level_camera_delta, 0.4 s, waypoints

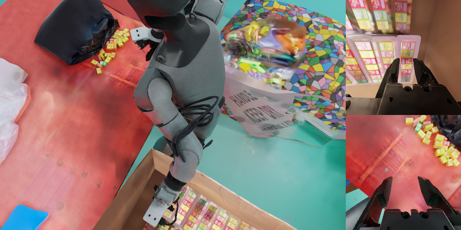R -102 968 707, -44 89 -12, -25 1 97, 55. L -37 1098 179, -11 99 5, -85 -12 51, 29. Camera 1047, 0 91 42, 100 0 0

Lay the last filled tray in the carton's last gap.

R500500500500500500501 L502506502500500499487
